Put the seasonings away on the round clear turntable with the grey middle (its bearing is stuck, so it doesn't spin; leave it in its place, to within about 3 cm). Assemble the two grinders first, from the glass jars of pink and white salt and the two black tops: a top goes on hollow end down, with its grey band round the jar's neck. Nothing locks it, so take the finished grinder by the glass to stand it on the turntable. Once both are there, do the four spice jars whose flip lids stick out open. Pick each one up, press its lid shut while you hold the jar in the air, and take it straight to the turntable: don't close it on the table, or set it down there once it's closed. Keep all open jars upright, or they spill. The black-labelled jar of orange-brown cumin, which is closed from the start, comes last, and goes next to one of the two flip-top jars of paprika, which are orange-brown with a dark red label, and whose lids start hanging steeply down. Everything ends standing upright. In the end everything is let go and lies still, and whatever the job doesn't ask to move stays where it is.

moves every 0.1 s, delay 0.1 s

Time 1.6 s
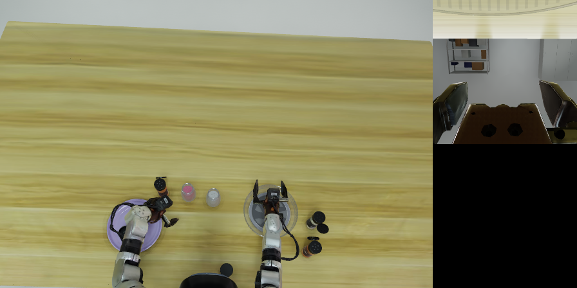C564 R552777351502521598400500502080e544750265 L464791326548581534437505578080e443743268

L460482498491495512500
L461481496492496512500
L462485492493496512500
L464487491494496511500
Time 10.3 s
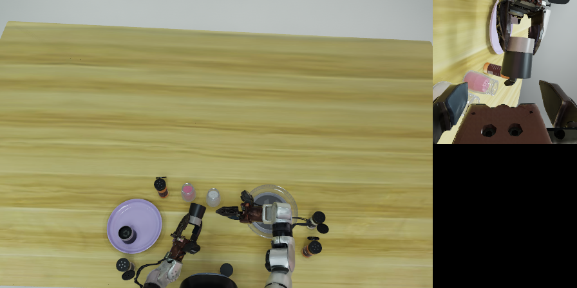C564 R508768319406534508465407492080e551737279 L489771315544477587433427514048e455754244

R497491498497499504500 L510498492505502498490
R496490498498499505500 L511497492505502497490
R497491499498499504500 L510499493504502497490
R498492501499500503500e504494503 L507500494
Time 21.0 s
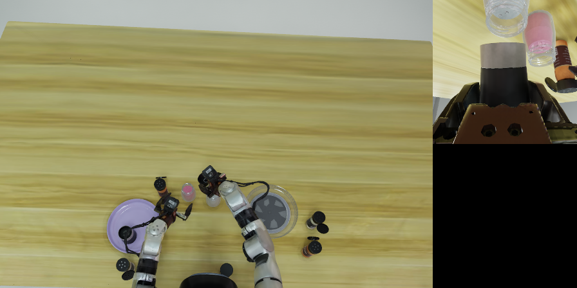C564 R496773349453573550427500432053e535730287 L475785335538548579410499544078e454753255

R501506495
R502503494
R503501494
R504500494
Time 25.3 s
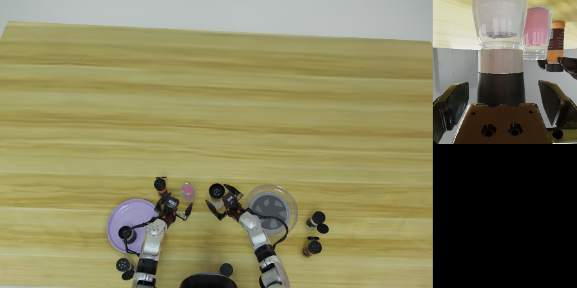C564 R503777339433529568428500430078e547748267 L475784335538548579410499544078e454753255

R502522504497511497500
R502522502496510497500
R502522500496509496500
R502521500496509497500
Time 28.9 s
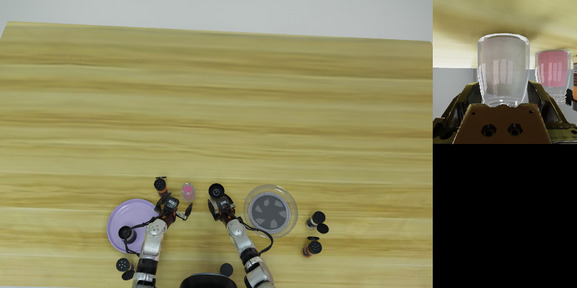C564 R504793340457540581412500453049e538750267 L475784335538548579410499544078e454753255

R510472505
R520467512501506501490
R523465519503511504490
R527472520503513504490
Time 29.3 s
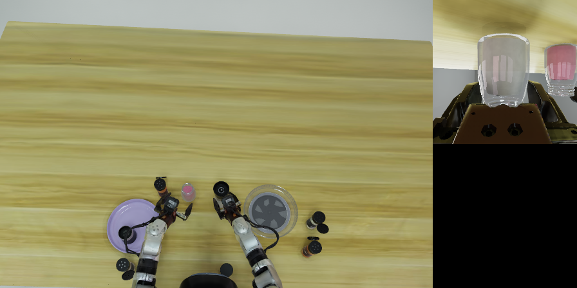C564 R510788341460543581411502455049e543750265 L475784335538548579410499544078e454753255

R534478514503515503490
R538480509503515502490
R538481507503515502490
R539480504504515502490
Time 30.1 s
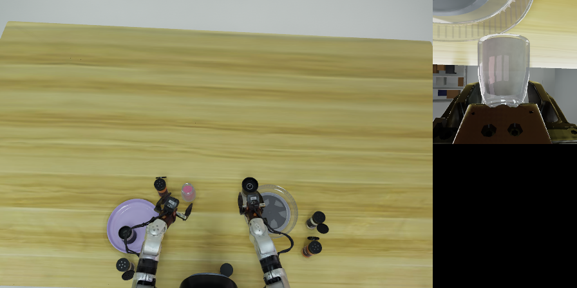C564 R535782342490543590401501488049e550751258 L475784335538548579410499544078e454753255

R530501500504513501490
R520504502504509501490
R511506503504506501490
R506507504504504501490
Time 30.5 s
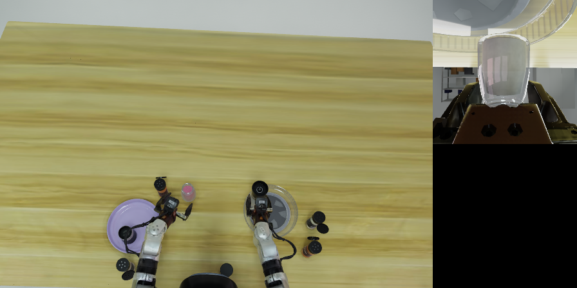C564 R542786340499543590400500499049e550752256 L475784335538548579410499544078e454753255

R505503505504502500490
R504498506504502500490
R504496506504501500490
R502497506504501500490
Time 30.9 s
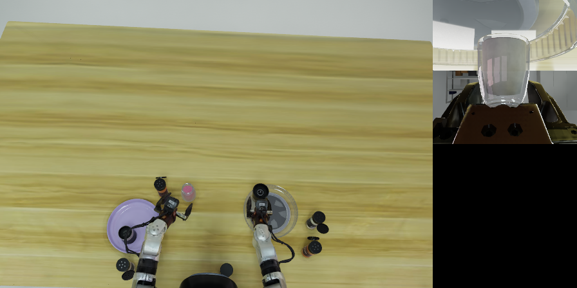C564 R543790340501543590400500501049e548752257 L475784335538548579410499544078e454753255

R502498506504501500490
R502500506504501500490
R502500504
R503500503
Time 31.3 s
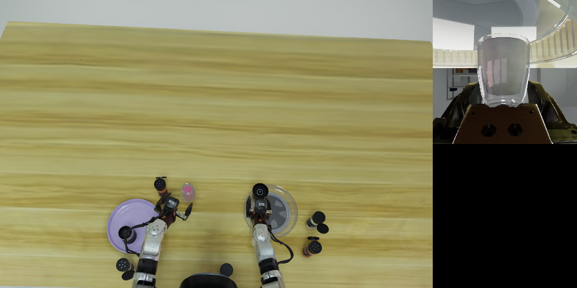C564 R542791341501540591400500501049e547752258 L475784335538548579410499544078e454753255

R503499501
R503500501
R503499501
R503499501
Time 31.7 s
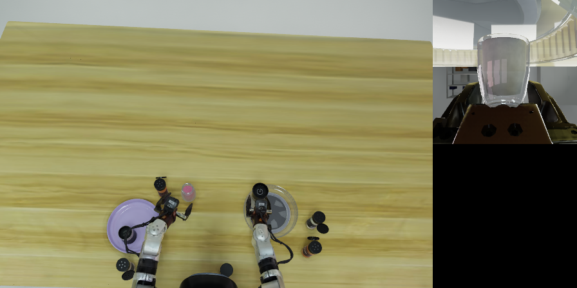C564 R542791341501539592400500501049e547752258 L475784335538548579410499544078e454753255

R502500500
hold
hold
R501499500500500500514 L502503504
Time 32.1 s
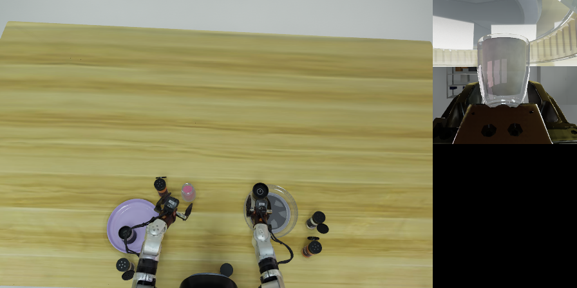C564 R543791341501540592400500501049e547752258 L475784335538548579410499544078e455753256

R501500500500500500513 L504506509
R501500500500500500511 L506510511
R500499500 L507512510
R500501490498494500500 L508516512
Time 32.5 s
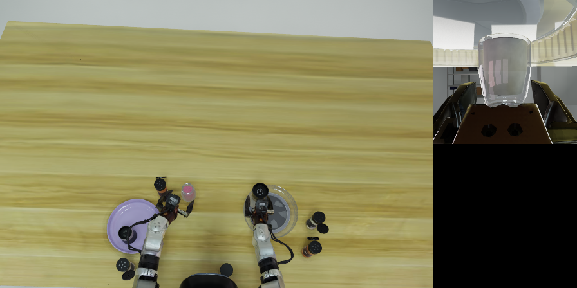C564 R543791341501540592400500501061e547752258 L477786339539547579410500544078e456752259

R500503482497489499500 L509517513
R498503479496487500500 L508517512
R495502487497492501500 L505512506
R497499490498493502500 L504509503
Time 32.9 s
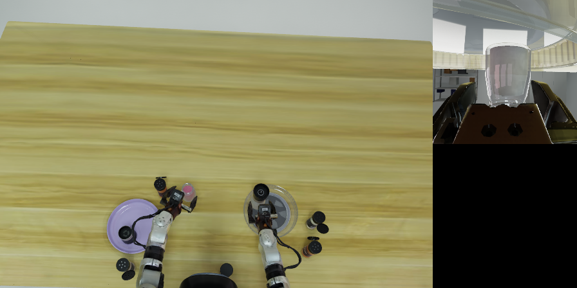C564 R544792336493543590400502491061e551752253 L479790343539547579410500544078e458751265

R499498490498493501500 L504507503
R502498489498493501500 L505506504
R500498491498494502500 L504505504
R501499491498495502500 L504505503
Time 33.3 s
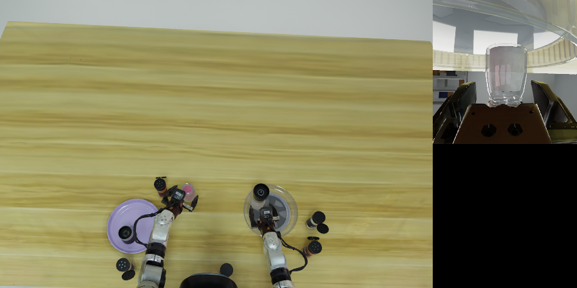C564 R545791333486544589401502483061e555751251 L480792345539548579410500544078e460750268

R502499491498495501500 L504504503
R502499491498495501500 L504504503
R502499493498497501500 L503503503
R501500496 L502502502
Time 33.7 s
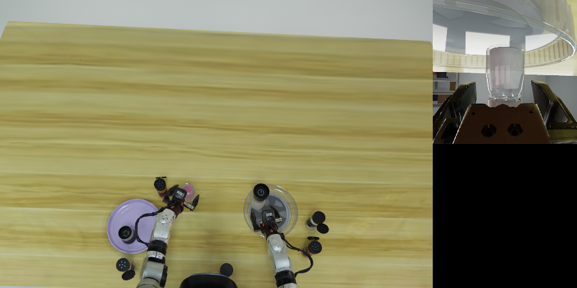C564 R545790330480546587403501477061e557750249 L481793346539548579410500544078e461749270

R501500498 L502501501
R501501498 L502500500
L503500500
R501501498 L503499501
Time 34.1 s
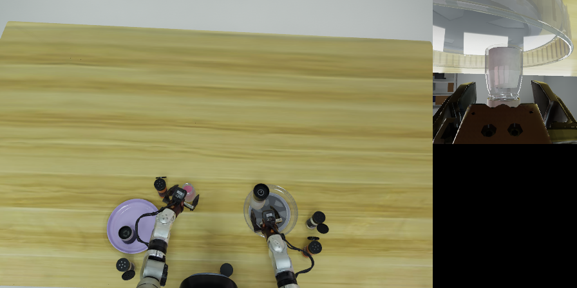C564 R545790330480546586403501476061e558750248 L481794346538548579410500544078e461748271

hold
hold
hold
hold
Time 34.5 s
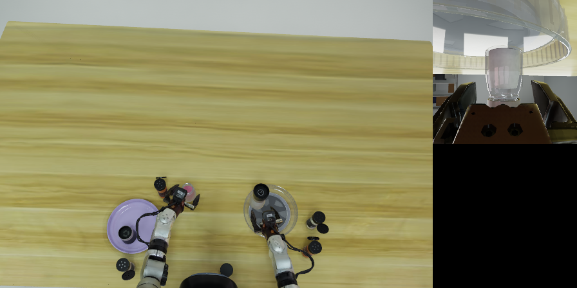C564 R545790329480547586403500477061e558750248 L481794346539548579410500544078e461748271

L501500500500500500460
L500500500500500500460
L500500500500500500460
L500501499500500500460
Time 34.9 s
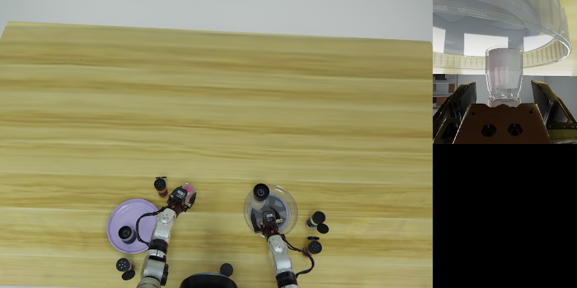C564 R545790329480547586403500477061e558750248 L481794346538548579410500544049e461748271

L500501500500500500460
L500500500500500500460
hold
hold
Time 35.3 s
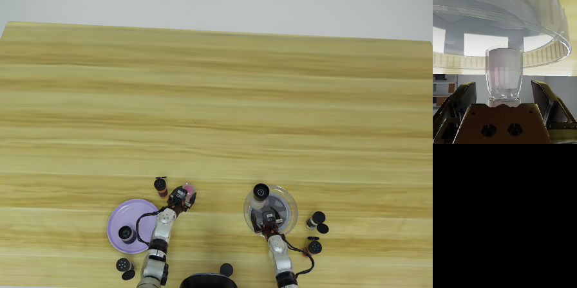C564 R545790329480547586403500477061e558750248 L481794346538548579410500544049e461748271

hold
hold
L505486497500502500490
L509471496500505500490
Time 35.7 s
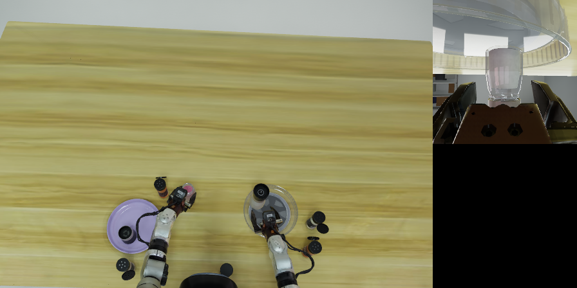C564 R545790329480547586403500477061e558750248 L481794346538548579410500544049e461748270

L521466492501511500490
L531466491503515500490
L530478489502514500490
L525490484502512500490
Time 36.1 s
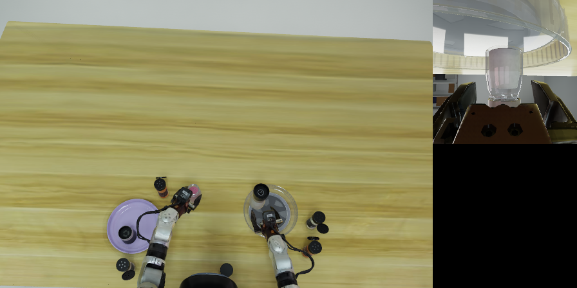C564 R545790329480547586403500477061e558750248 L490784341549549572417501556049e459751265

L520498481502511500490
L518501481502510500490
L512504490503506500490
L507507496503503499490
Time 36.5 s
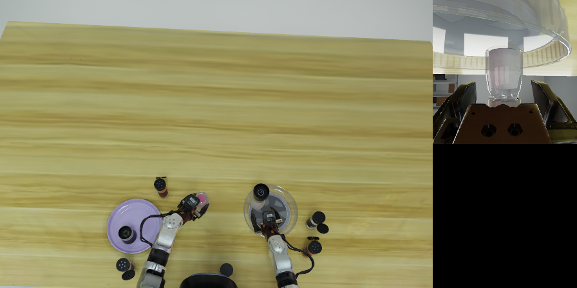C564 R545790329480547586403500477061e558750248 L495786335556549566423501564049e459752262

L503511499
L502511499
L502506500
L501503501
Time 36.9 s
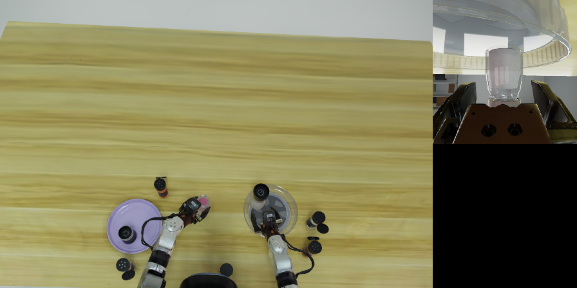C564 R545790329480547586403500477061e558750248 L495790333557549566424501565049e459752262

L502503502
L502504502
L502504503
L502502503
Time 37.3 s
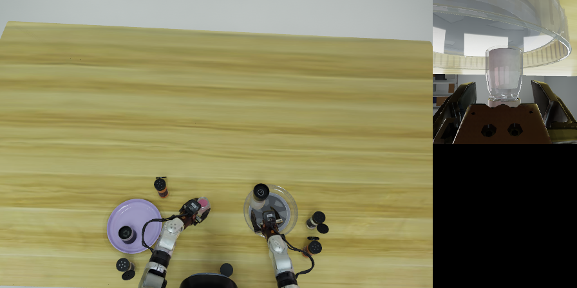C564 R545790329480547586403500477061e558750248 L495793333557549566424501565049e460752262

L502500503
L501499502
L500499502
L500499502
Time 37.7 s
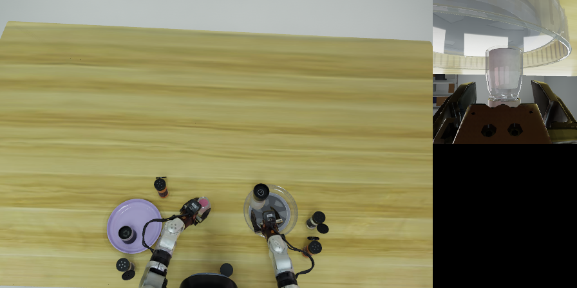C564 R545790329480547586403500477061e558750248 L496794333558548566424500566049e460752263

hold
hold
hold
hold
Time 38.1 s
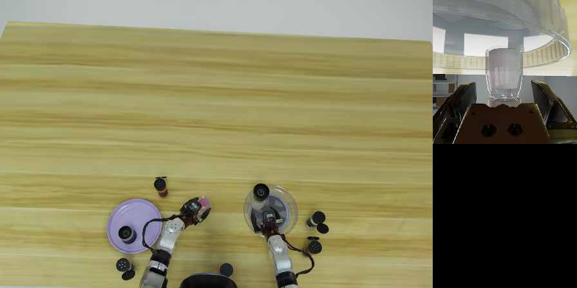C564 R545790329480547586403500477061e558750248 L496794334558548566425500566049e460752263

L500499501500499500514
L500499501500499500513
L500499500500500500511
hold
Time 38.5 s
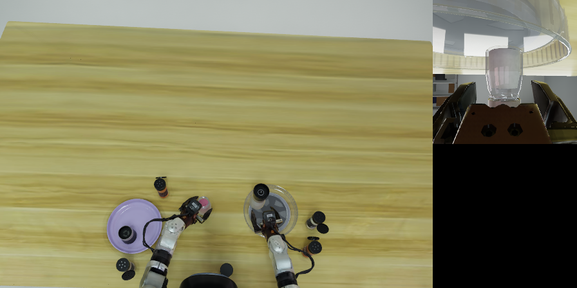C564 R545790329480547586403500477061e558750248 L496793334557547567424500565060e461752263

hold
hold
hold
hold
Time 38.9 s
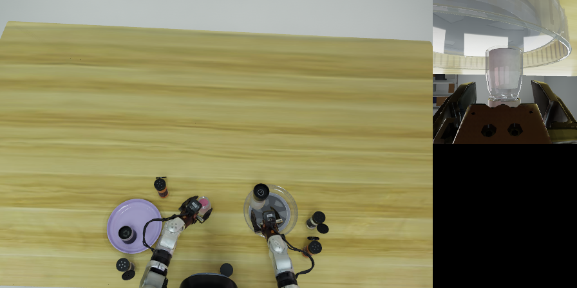C564 R545790329480547586403500477061e558750248 L496793334557547567424500565061e460752263

hold
L490505488497501504500
L481509477493503508500
L482507478494504508500
L482505478493504508500
L478506475492504509500
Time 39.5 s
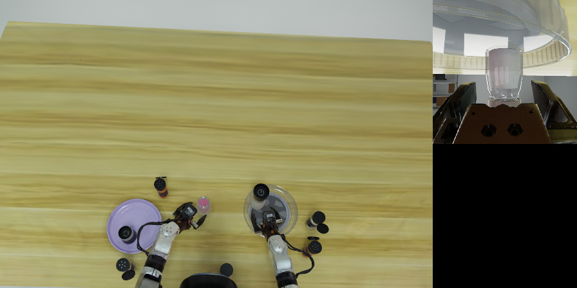C564 R545790329480547586403500477061e558750248 L490795327555557561427498568061e455752258

L473507472491505511500
L472505473491505511500
L470504473490505511500
L470503475490504510500
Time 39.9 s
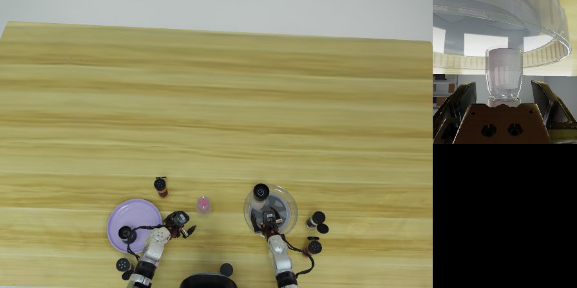C564 R545790329480547586403500477061e558750248 L481797319551568552431496572061e449751253

L467500478491504510500
L464498480490504511500
L462496482491504511500
L461491487490504511500
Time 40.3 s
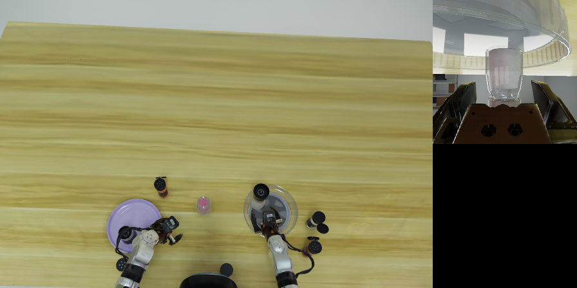C564 R545790329480547586403500477061e558750248 L469797311544580541436496577061e441747251

L460487492490504511500
L460485496491503511500
L461485497491503511500
L460484498490503511500
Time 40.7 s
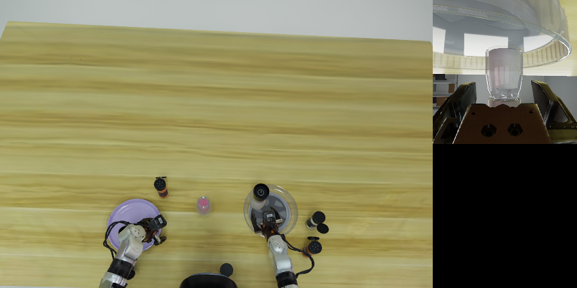C564 R545790329480547586403500477061e558750248 L455791309534590528442496582061e434740255

L460484498490502511500
L457485495490502511500
L459486493491502511500
L462488494492502510500
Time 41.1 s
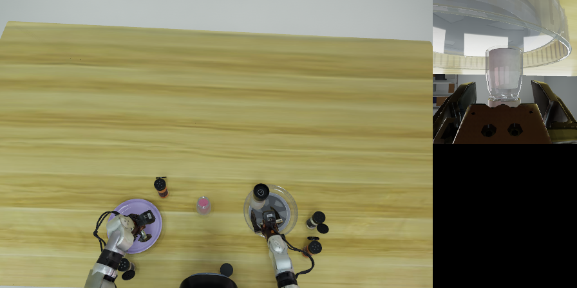C564 R545790329480547586403500477061e558750248 L444786309525595518447498585061e430734258

L470491496494501508500
L473493496495500507500
L476494495496500506500
L478495495497500506500
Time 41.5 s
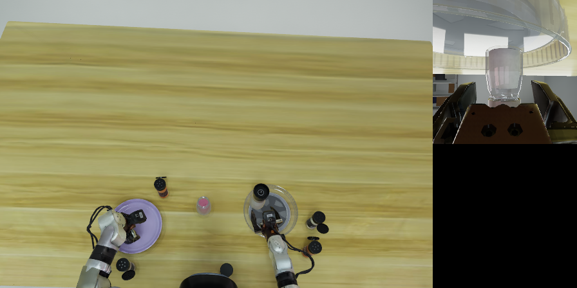C564 R545790329480547586403500477061e558750248 L436783307518598509450501587061e427729260

L480495496498500505500
L482495498499499505500
L483495499499499504500
L483495499499499504500
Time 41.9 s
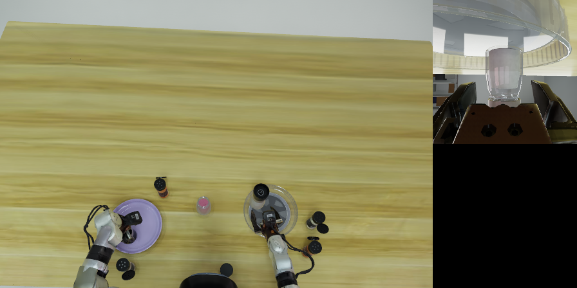C564 R545790329480547586403500477061e558750248 L432783305514599506452502588061e426727260

L483495498499499505500
L484495498499499504500
L487495500500498503500
L489496501501498502500
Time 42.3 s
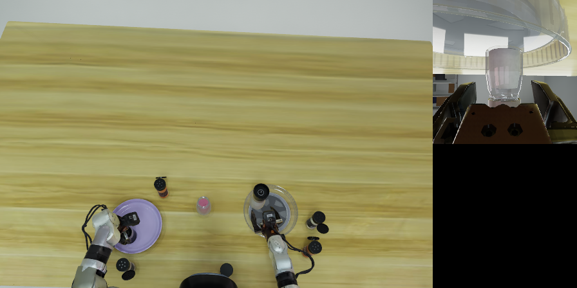C564 R545790329480547586403500477061e558750248 L430782304512599503453503588061e426726260

L490496502501498502500
L490496502501498502500
L490496502501497503500
L491496501501497502500
